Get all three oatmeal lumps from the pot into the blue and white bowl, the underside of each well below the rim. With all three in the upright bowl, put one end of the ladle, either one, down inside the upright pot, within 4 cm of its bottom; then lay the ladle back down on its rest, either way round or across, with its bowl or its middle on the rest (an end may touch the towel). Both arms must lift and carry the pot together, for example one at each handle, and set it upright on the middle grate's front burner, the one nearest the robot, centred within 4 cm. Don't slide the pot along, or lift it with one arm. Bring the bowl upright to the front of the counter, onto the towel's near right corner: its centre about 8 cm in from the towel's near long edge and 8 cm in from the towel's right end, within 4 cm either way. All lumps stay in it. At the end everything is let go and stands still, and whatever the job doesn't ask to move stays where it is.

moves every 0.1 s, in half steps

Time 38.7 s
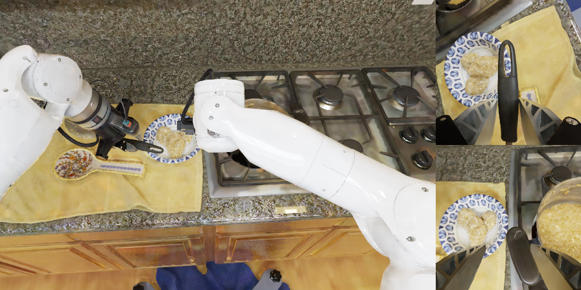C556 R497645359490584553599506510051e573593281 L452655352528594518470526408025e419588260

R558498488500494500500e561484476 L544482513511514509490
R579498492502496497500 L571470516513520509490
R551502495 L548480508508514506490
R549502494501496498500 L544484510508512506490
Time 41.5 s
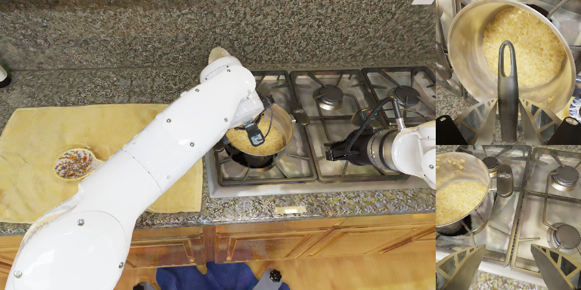C556 R576645347482581556596501529051e621594234 L525649370522585547413539470025e461583268

R533502493e501482477 L515546510507510504490
R538502494 L521562502504510508490
R532504495500498500500 L519550500504508505490
R519504496 L509530501503506502490
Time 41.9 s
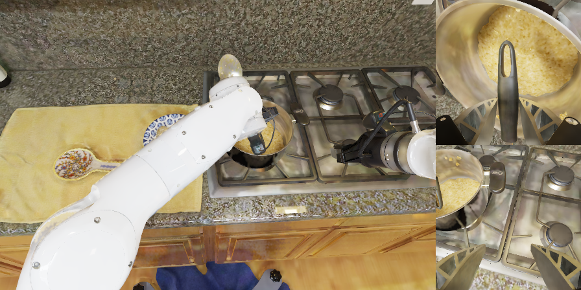C556 R581645346481581556595500531051e622592230 L529658372523583550410538478025e463586270

R511504498e494476494 L503524502503504502490
R504502501e489466495 L505522503502504504490
R507502500 L507526500
R506504499 L506520502502502501490e498516506
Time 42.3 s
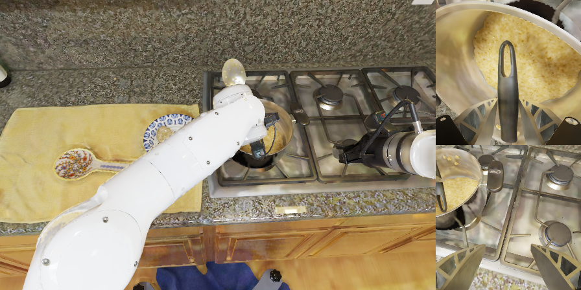C556 R582645346481581556595500531051e620588229 L530662372523583551409536481025e463588270

L502516504502502501490e494514506
Re484460495 L507516500500502500490
Re480450494 L507514500502504501490
R509502497 L506514502
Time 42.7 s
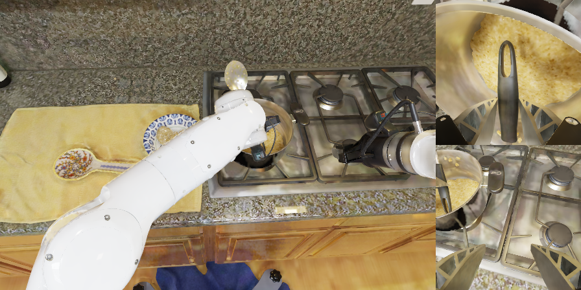C556 R582645346481580556595501531051e618583228 L531665372523583551408536484025e463590271

R505504496 L502512501
Re488476499 L500506500
Re488476499
R506502499
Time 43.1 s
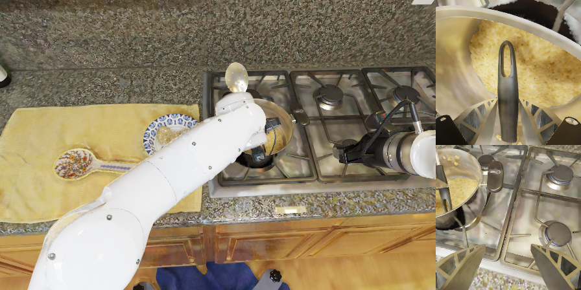C556 R582645346481581556595500531051e617580228 L532666372523583551408536484025e463590271

hold
hold
L487470498497494498490
L477440495494488494490
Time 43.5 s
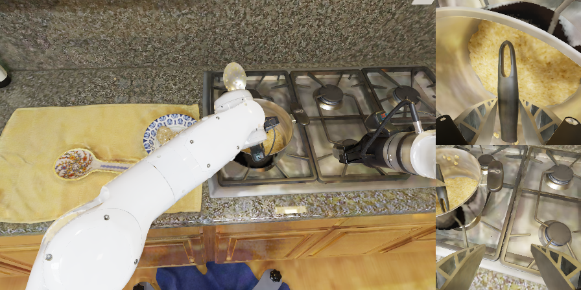C556 R582645346481581556595500531051e617580228 L530663371523584550409536481025e462589271

L464404496492482490490
L456394490488478490490
L437406487484476487490
L420426483483474486490
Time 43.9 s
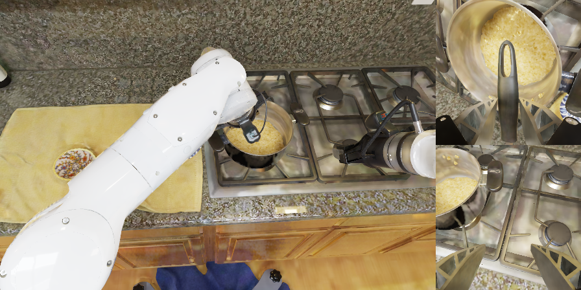C556 R582645346481581556595500531051e617580228 L519645369522587545416540462025e457583268

L416464483485476490490
L430486483488480490490
L436502477487482491490
L457500486491488496490
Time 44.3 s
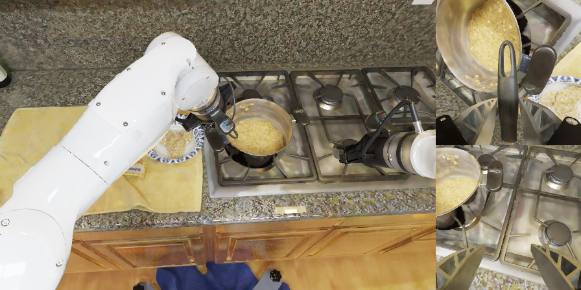C556 R582645346481581556595500531051e617580228 L503642366521589540426541447025e446580266

L459502485491490496490
L447506482488488492490e456506495
L424506484488482492490e445508492
L455506485492488494490
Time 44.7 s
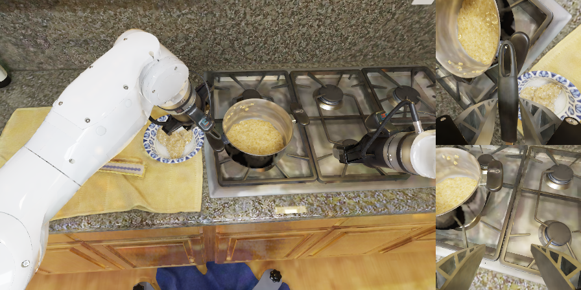C556 R582645346481581556595500531051e617580228 L491643363521591536434540437025e439581265

L462510482490490493490
L447512479487486491490
L426514482486482493490
L454510486491488496490
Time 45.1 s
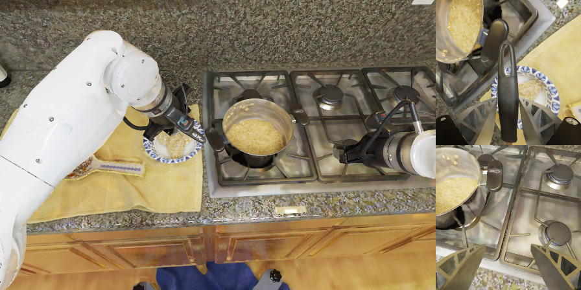C556 R582645346481581556595500531051e617580228 L481645359522593530442538427025e432582264

L457514486490488493490
L444518482487484491490
L426520482484480492490
L456514487491488496490e485496490
